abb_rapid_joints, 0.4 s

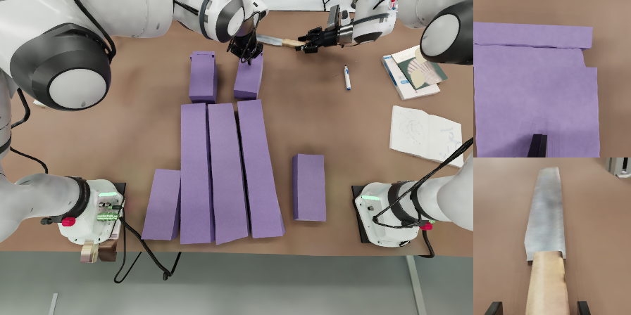R joints 10 60 -8 -80 89 121 -130, 746 -285 23, 24 84 -48, 96 -28 -1, 58. L joints -52 52 10 -75 -17 139 -24, 576 -40 83, 12 -24 -96, -18 -96 21, 0. Camera -29 15 695, 28 -1 -96, 1 -100 1
T_ROB_R: MoveAbsJ [10.5,59.8,-7.9,-79.8,89.5,120.8,-129.7], vmax, fine, tool0;
T_ROB_R: g_MoveTo 57.9;
T_ROB_L: MoveAbsJ [-52.1,52.4,9.6,-74.7,-17.2,138.6,-24.3], vmax, fine, tool0;
T_ROB_L: g_MoveTo 0.1;

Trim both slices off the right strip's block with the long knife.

T_ROB_R: MoveAbsJ [10.1,62.4,-7.6,-77.1,90.2,120.9,-130.3], vmax, fine, tool0;
T_ROB_R: g_MoveTo 58.2;
T_ROB_L: MoveAbsJ [-50.4,52.8,7.1,-76.6,-19.4,142.1,-21.5], vmax, fine, tool0;
